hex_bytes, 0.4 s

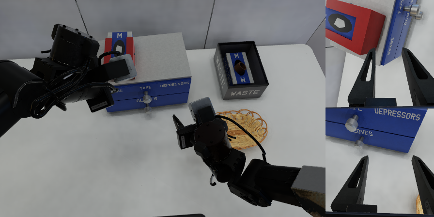R 61 546 274, -34 41 84, 93 0 38, 57. L -119 463 317, 30 76 58, 34 48 -81, 36. Camera 686, 0 88 47, 100 0 0

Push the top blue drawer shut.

done
